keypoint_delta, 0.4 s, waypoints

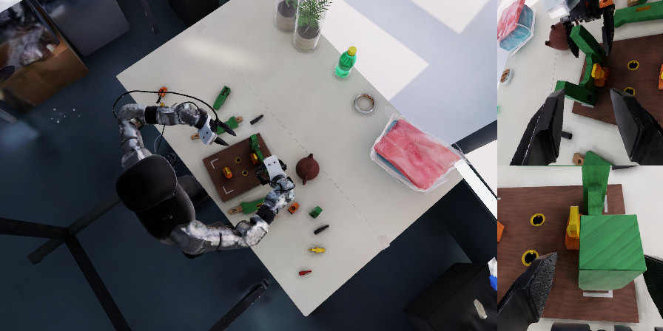R 56 1205 324, -36 61 70, 89 1 45, 73. L -72 1098 386, 80 49 -35, -59 56 -58, 41. Camera 1257, -1 97 26, 100 1 0

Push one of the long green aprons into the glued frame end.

R505492493495500498503500502 L500500500497503498503498503
